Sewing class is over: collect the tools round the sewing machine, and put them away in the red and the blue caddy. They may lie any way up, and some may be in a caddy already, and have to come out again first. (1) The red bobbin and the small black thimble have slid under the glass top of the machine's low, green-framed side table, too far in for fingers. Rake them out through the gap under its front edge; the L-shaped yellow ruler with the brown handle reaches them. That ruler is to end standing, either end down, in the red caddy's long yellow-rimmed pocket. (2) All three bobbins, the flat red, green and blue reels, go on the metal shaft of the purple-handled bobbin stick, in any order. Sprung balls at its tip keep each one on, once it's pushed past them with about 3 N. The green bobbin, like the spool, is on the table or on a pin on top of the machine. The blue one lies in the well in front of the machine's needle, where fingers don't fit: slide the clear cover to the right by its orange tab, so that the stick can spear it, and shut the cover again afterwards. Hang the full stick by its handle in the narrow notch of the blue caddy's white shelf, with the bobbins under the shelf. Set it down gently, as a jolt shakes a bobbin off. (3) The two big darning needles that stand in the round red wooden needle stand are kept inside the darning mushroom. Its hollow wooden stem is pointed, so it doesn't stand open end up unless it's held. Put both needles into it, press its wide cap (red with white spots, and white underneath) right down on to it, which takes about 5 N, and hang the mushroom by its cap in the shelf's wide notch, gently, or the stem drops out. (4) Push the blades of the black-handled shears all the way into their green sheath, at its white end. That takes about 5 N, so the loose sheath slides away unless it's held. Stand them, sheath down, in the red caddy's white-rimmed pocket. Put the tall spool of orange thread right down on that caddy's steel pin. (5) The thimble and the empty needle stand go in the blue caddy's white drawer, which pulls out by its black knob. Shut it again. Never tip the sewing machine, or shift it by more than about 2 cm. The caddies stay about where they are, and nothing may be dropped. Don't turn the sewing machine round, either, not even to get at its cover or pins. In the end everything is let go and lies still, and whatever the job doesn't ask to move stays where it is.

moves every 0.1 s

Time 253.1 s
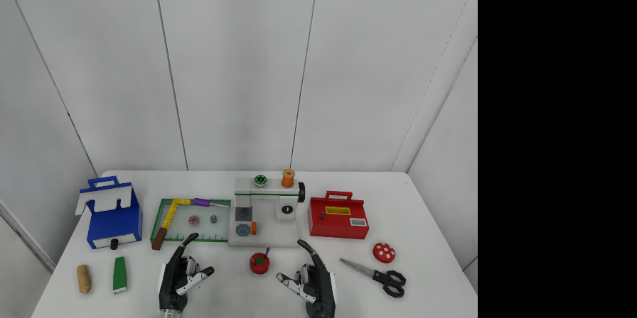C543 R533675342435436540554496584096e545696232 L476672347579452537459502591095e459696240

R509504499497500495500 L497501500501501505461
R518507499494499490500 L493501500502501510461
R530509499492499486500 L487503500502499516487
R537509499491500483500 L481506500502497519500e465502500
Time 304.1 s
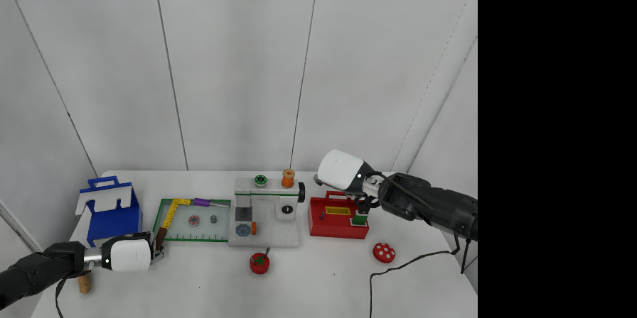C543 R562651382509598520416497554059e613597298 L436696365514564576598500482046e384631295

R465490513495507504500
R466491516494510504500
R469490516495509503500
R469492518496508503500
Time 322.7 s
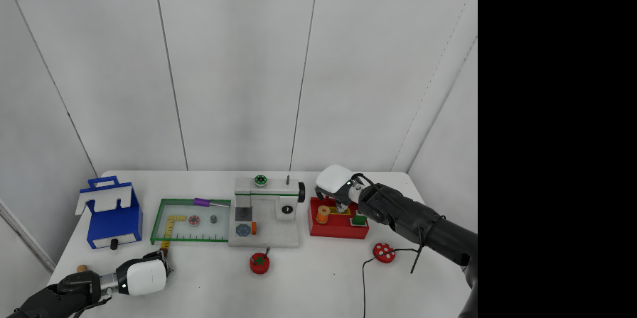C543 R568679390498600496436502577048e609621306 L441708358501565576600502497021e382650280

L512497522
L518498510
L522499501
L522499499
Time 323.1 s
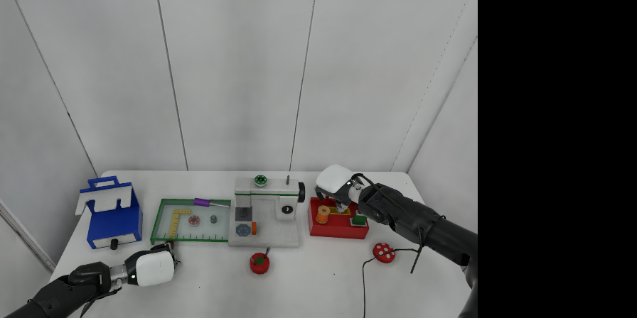C543 R568679390498600496436502577048e609621306 L446707363500564577600501498021e386652284

L522499498
L522499498
L513499492
L505499487
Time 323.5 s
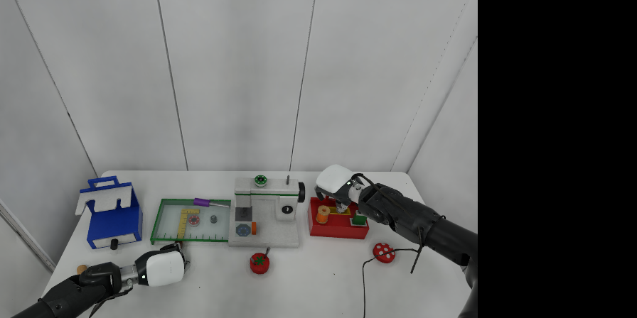C543 R568679390498600496436502577048e609621306 L453706361502564577600500497021e387653284

L499500480
L496502475
L495502470
L495502467
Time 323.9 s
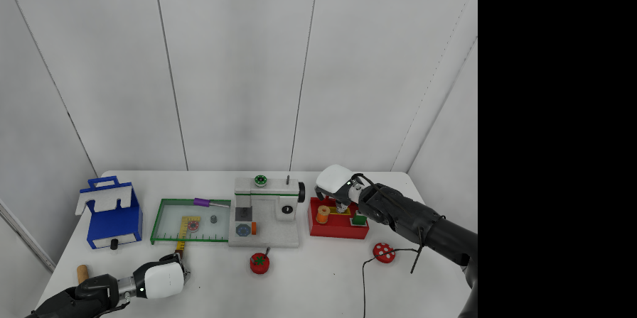C543 R568679390498600496436502577048e609621306 L453706353502564577600500497021e384653279

L495502465
L495503465
L495503465
L495503465
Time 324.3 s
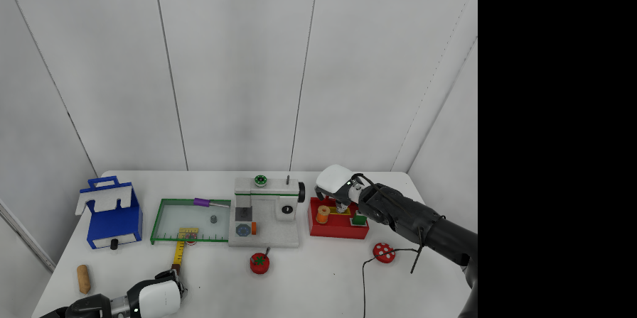C543 R568679390498600496436502577048e609621306 L453706341502563577600500497021e380651271

L495503465
L496503465
L505504470
L515504476
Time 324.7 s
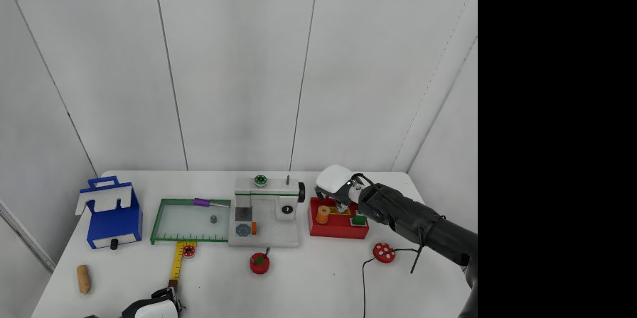C543 R568679390498600496436502577048e609621306 L453707330501564577600501498021e377650265

L523501485
L527499492
L530499494
L531498495
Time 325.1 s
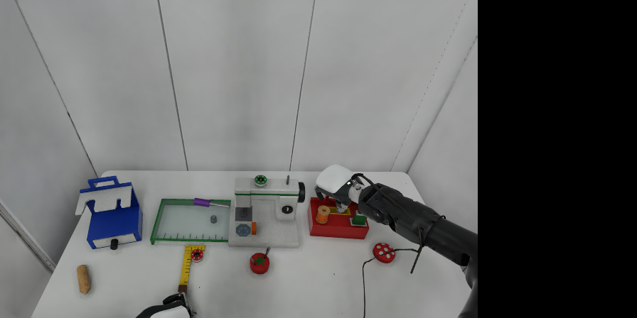C543 R568679390498600496436502577048e609621306 L461707327500564577600502499021e380655266

L531498495
L531497495
L531498495
L531497495
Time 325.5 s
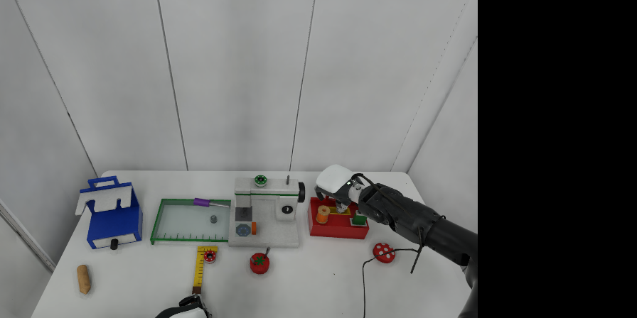C543 R568679390498600496436502577048e609621306 L471707326500564576600502499021e385661269

L531498495
L530497495
L521498496
L518497496
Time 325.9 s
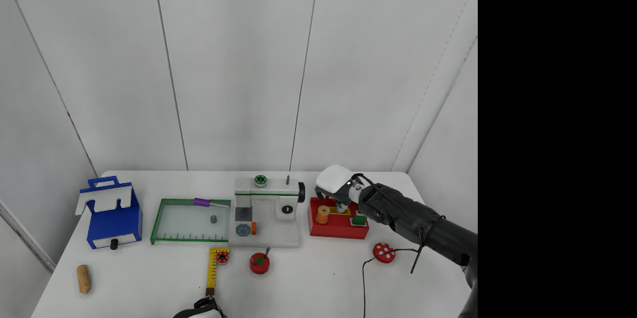C543 R568679390498600496436502577048e609621306 L480707325500565576600501499021e390666271

L515498497
L515498497
L514498497
L511499497
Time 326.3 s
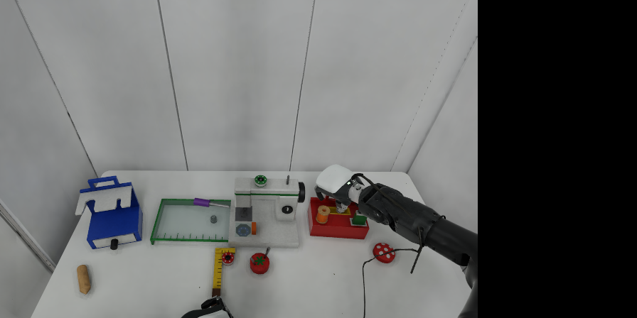C543 R568679390498600496436502577048e609621306 L484707325501565576600501499021e393669273

L505499500e501497509
L499499503e497493509
L495498507
L494499507
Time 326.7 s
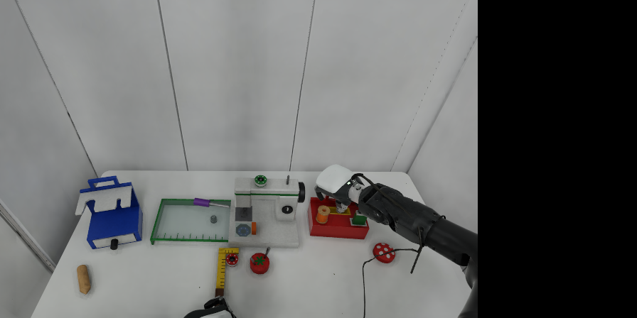C543 R568679390498600496436502577048e609621306 L485707325502565576600500497021e393668275

L495500504
L497499502
L498499502
L498499501
L498499501
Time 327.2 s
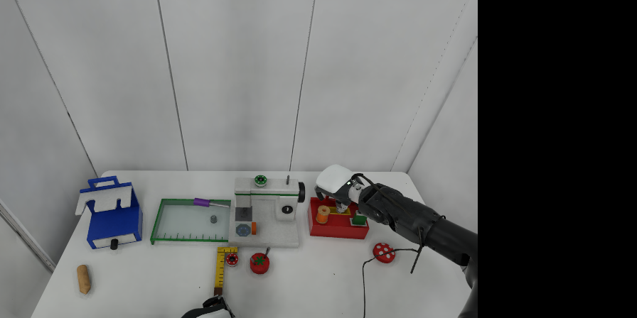C543 R568679390498600496436502577048e609621306 L485707326502564576600501497021e393667275

hold
hold
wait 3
L489500500
L478501500
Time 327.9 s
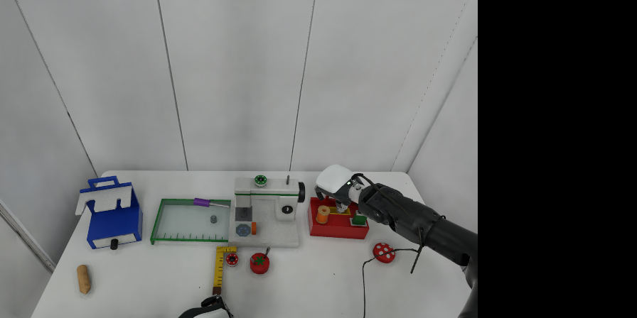C543 R568679390498600496436502577048e609621306 L483706326503564577600500496021e391666275

L468501502
L464503501498499501490
L463502502
L463502502
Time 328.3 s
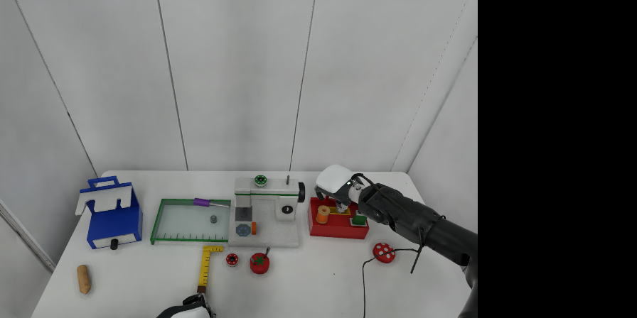C543 R568679390498600496436502577048e609621306 L472705326504565576600498496021e384658271

L463502503499500502490
L464502504
L473502515
L483503523500500502490
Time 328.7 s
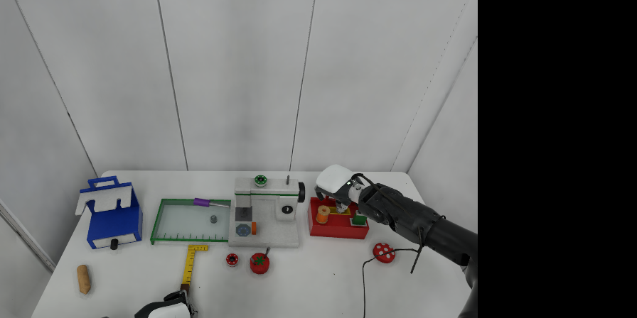C543 R568679390498600496436502577048e609621306 L460706329503566575600500496021e379651269

L493502529
L499499533
L503499533
L505499533
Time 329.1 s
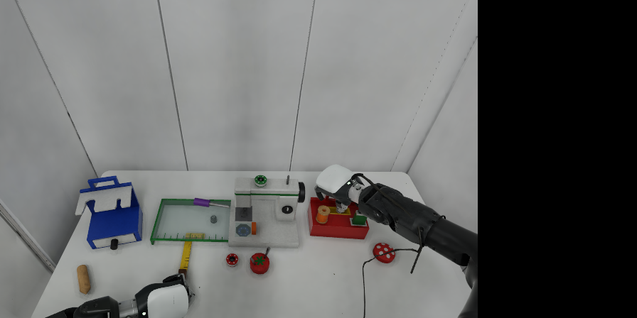C543 R568679390498600496436502577048e609621306 L458707340502566575600501496021e381651275

L506499533
L505499533
L505498533
L505499533
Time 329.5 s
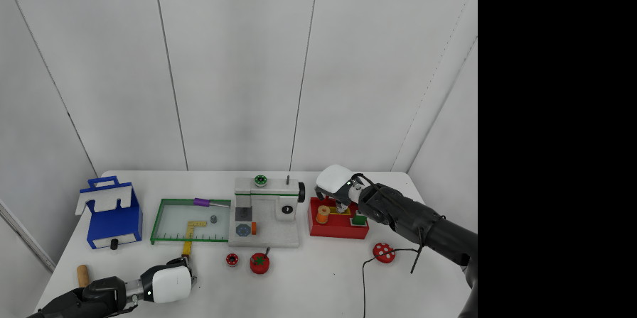C543 R568679390498600496436502577048e609621306 L458707352502566575600501496021e385652282

L506499532
L506499531
L513499519
L519499508500500500490
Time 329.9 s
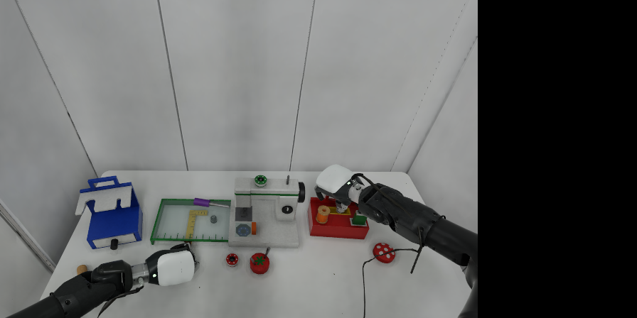C543 R568679390498600496436502577048e609621306 L460707362501566575600502497021e390653289

L523500499
L524501497
L524501496
L524501496e509501510
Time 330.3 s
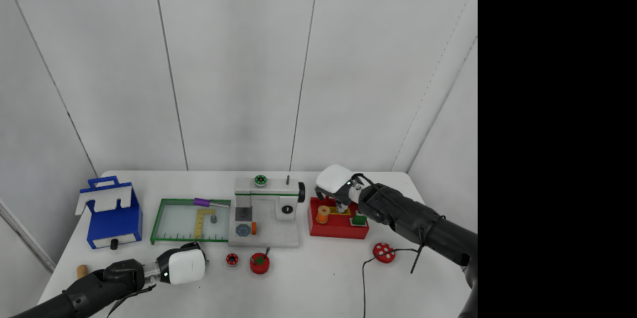C543 R568679390498600496436502577048e609621306 L467707362501566575600501497021e392655291

L515501491e503499505
L506499487
L501500480
L499502474
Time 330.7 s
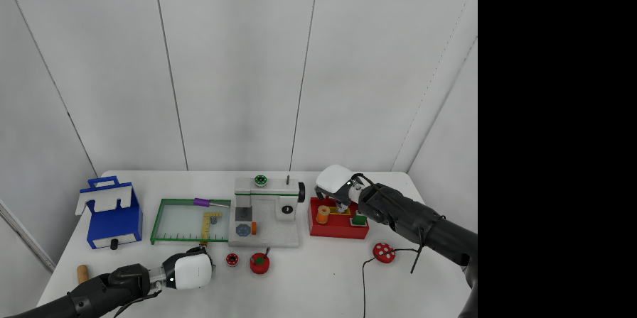C543 R568679390498600496436502577048e609621306 L471705357503566575600500496021e392655291

L497504468
L497504465
L497504464
L497504464
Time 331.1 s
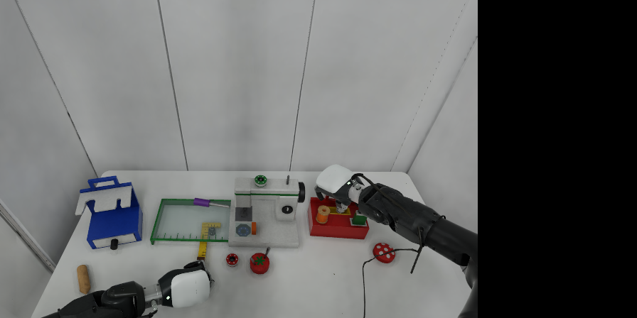C543 R568679390498600496436502577048e609621306 L471705346503565576600500496021e388655284

L496504464
L497504463
L497504464
L497504468
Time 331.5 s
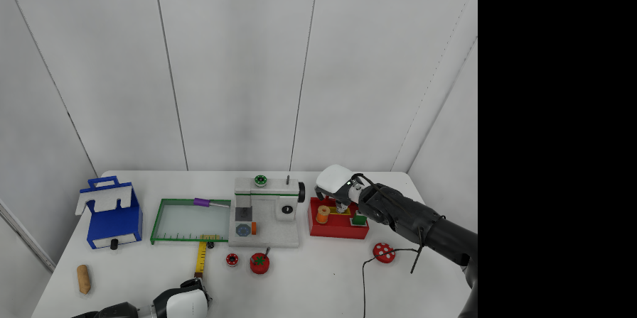C543 R568679390498600496436502577048e609621306 L470705335503565576600500495021e384655277

L498504476
L499503480
L500502482
L501502483
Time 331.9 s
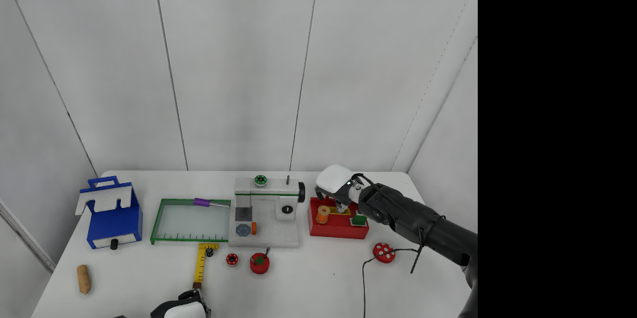C543 R568679390498600496436502577049e609621306 L470706328503566575600500496021e383655274

L501503485
L501502488
L499502494
L497503500
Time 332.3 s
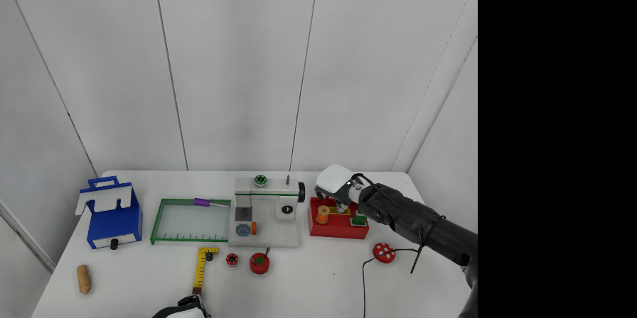C543 R568679390498600496436502577049e609621306 L470706325503566575600500496021e382655272

L496503504
L496503503
L498502501
hold
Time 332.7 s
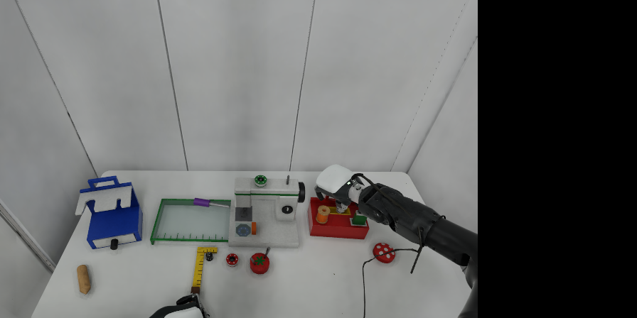C543 R568679390498600496436502577049e609621306 L469707326503566575600501495021e382655272

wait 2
L500501499500500500529
L500500500501500500529
L500501500500500500516
L500501499500500500506
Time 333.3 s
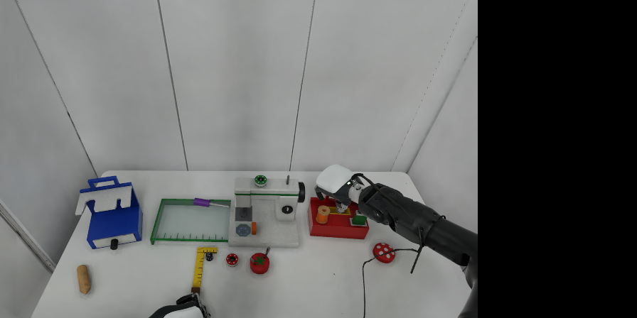C543 R568679390498600496436502577049e609621306 L469706326503566575600500496036e382655272

L500501499500500500505
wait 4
L500491500497500500500
L499481501495500501500
L499482506490500502500
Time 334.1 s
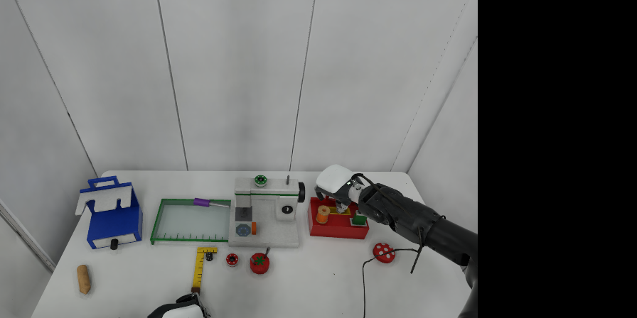C543 R568679390498600496436502577049e609621306 L469705325503572569600499496036e381652274

L499487513486500502500
L501489516485501502507
L502489518486501501507
L501490518486501501505
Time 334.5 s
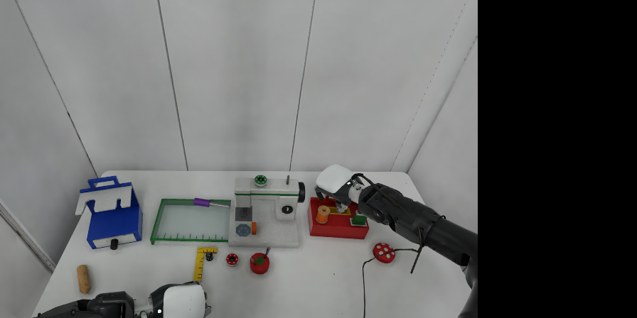C543 R568679390498600496436502577049e609621306 L469703327502588548600499496039e382646283

L501492518485501502500e509473535
L501493514492501502500e507474528
L500492516494501502500
L501493512488501501500
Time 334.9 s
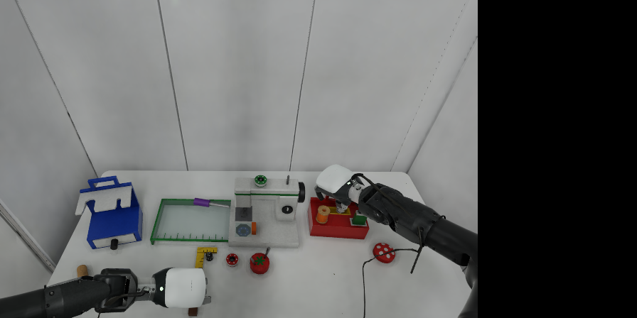C543 R568679390498600496436502577049e609621306 L469701331502595531600499497039e385638292

L500496512491501502500
L501496512493501501500e510479522
L502496507490501500500e512476523
L500496509496501502500
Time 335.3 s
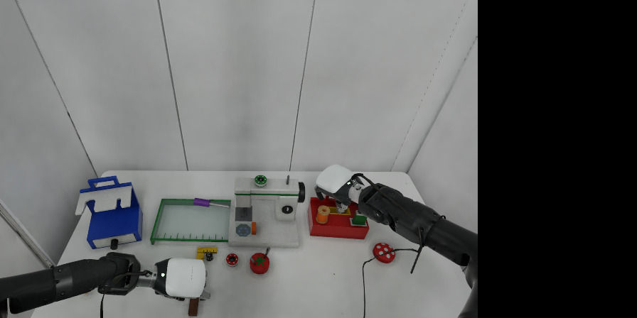C543 R568679390498600496436502577049e609621306 L468701332501599517600500497039e388633299

L502494511
L503496504
L502499500
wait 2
L501508501
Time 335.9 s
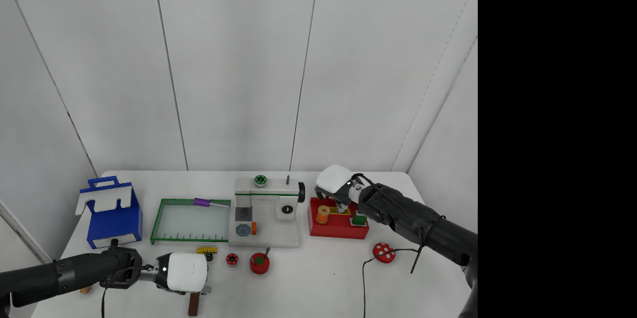C543 R568679390498600496436502577049e609621306 L469700334501598519600500496039e389631300

L500517503500499500500
L500522503
L500523501e509502509
L501516500e508495511
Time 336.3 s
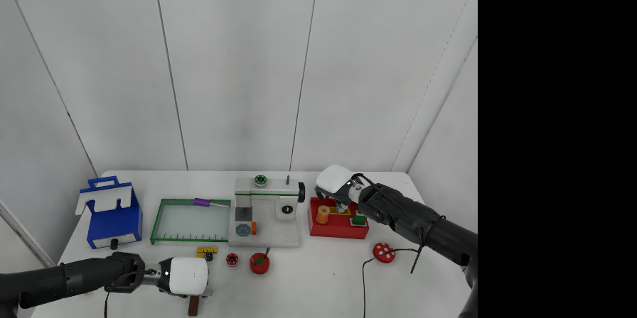C543 R568679390498600496436502577049e609621306 L469707335501598518600500497039e391634302

L500506502500500501460
L501500504501499500460
L501500501500500500485
L500500501500500500485
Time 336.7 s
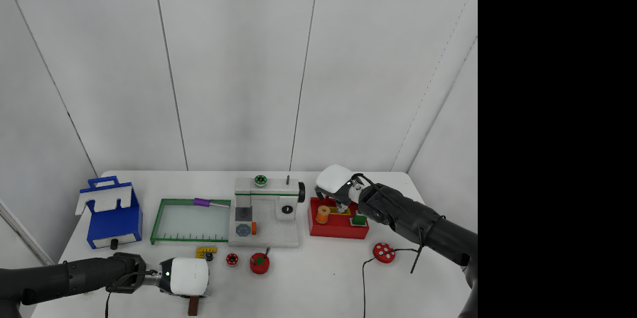C543 R568679390498600496436502577049e609621306 L469708336500598518600500497021e392632303

L500500501500500500485
L499493500
L498486500500500501490
L498482501
L498481501e500474506
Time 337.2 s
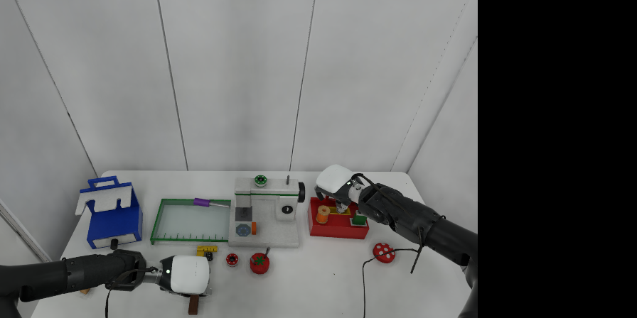C543 R568679390498600496436502577049e609621306 L469705335500599517600500497021e392630304

L499487502e501479506
L499492503
L500495503
L500497501
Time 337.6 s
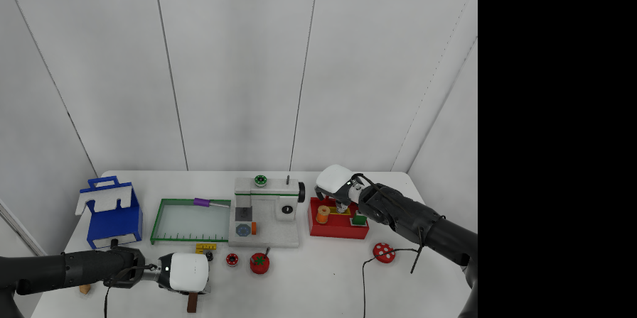C543 R568679390498600496436502577049e609621305 L469703335499598518600502497021e392625305

L500498500
L500498500
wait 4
R498495490504498503486 L508488503500498495490
R497490481507496507486 L516476506499496490490
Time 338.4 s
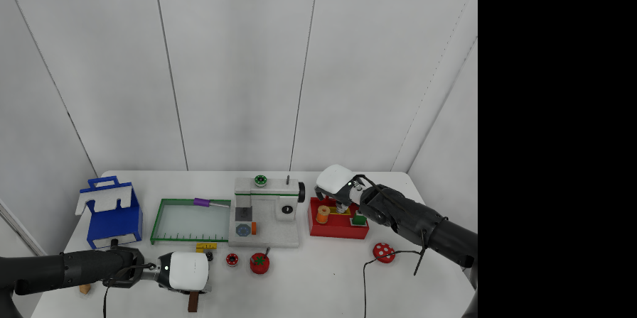C543 R567677388495600499435497576045e611621303 L471700335503599516600497499021e392625305

R495488472509494509500 L523470508499494487490
R494490467510494510500 L525471508498493487490
R493494473507495508500 L520480505498495491490e505494506
R490496473507494508500 L519485505497495491490e507496507
